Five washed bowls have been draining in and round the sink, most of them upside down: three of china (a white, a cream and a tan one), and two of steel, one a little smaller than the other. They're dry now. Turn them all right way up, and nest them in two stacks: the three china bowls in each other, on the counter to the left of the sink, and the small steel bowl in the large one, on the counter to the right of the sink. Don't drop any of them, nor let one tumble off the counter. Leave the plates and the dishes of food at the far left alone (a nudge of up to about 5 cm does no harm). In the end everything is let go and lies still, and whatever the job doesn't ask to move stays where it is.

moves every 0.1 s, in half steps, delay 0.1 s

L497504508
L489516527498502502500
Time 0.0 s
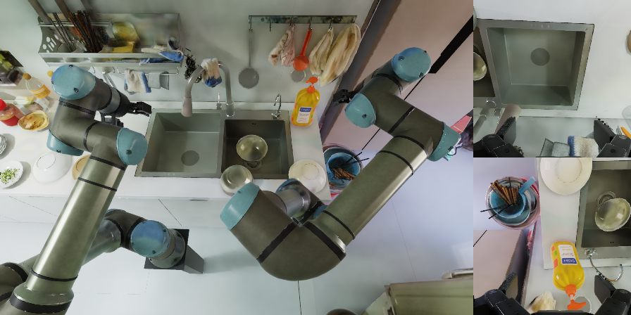C560 R598663397501590544400498506088 L412660387500588547400500501088

L475536557494504503500
L453560587491506505500
L426584607490506503500
L392610617490508503500
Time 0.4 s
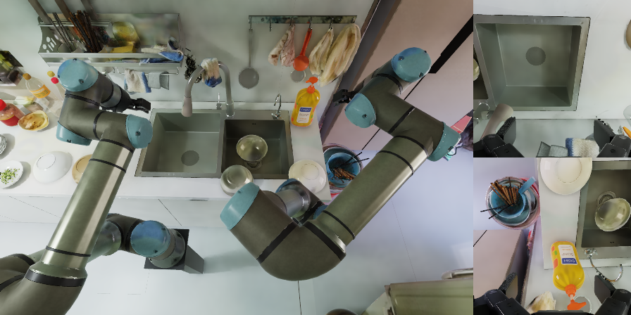C560 R598663397501590544400498506088 L404669400499590543400498504088

L358636617490508501500
L323660604492510501500
L296680579494510499500
L280696547496510498500
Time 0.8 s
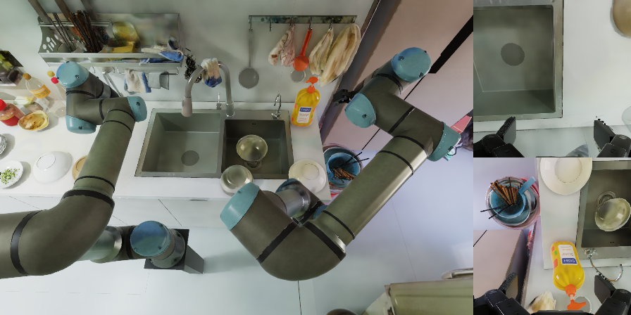C560 R598663397501590544400498506088 L380692418501592538400498509088

L279702512499508496500
L289698481501508496500
L312680456504508497500
L346656446504506499500
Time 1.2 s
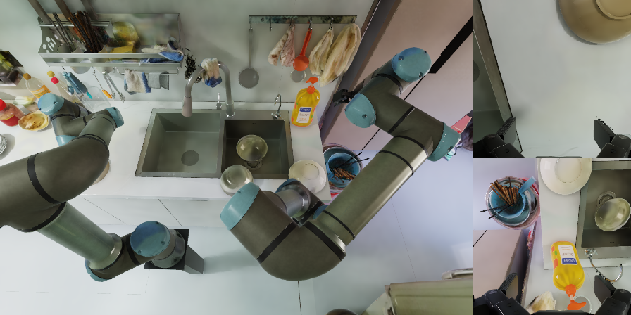C560 R598663397501590544400498506088 L337732418506592538401500515088

L386620447504504499500
L432576465
L468534482
L492508497
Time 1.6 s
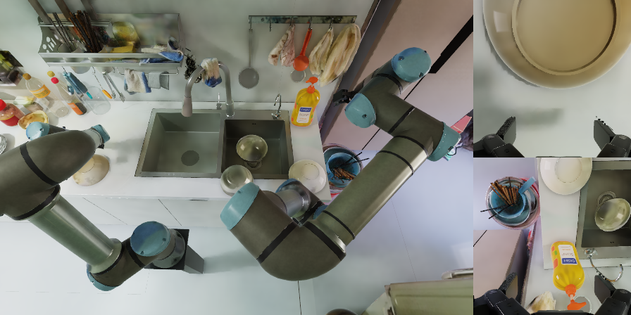C560 R598663397501590544400498506088 L322747411507592539401500517088

hold
hold
hold
L498506498502500500489
L499510496502500500489
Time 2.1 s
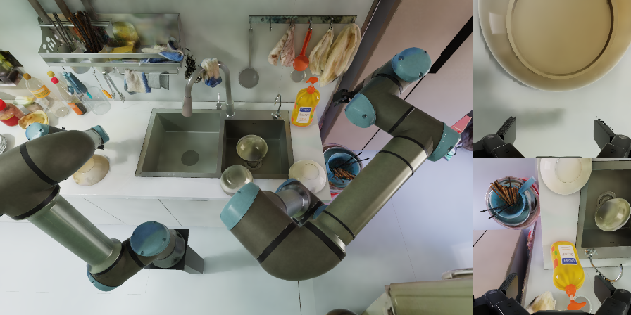C560 R598663397501590544400498506088 L322748411507591540401500517087

L497514492500500500490
L499512492
L499512492
L499510494500498500489
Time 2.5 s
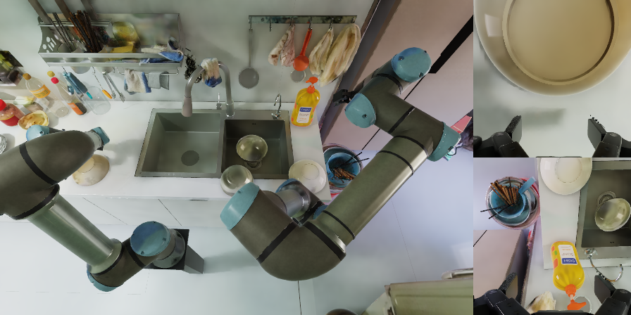C560 R598663397501590544400498506088 L321749410507591540401500517077

L499510494500498500489
L499510494500498500491
L499510494
L499510494
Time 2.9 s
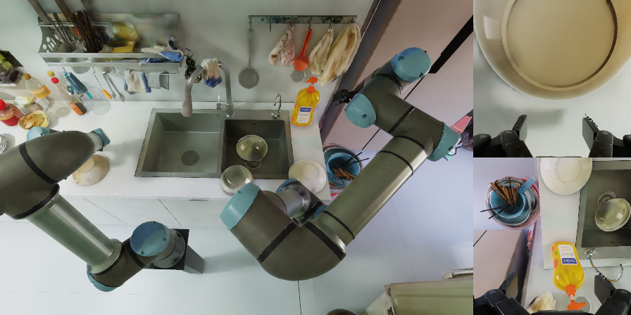C560 R598663397501590544400498506088 L321751409506591540401500516066

L499508496
L499508496
L499508496
L499506496
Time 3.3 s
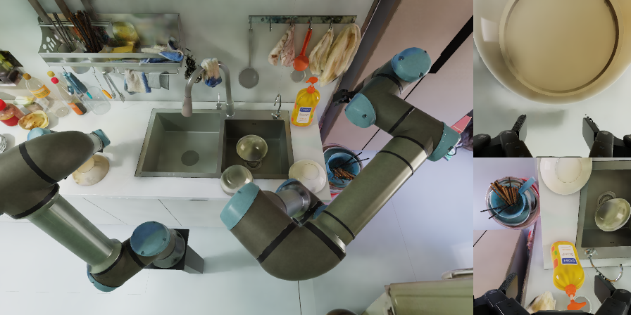C560 R598663397501590544400498506088 L321752409506591540401500516067

L501508496500500500494
L501508496500500500494
L501508494500500500494
L501506494
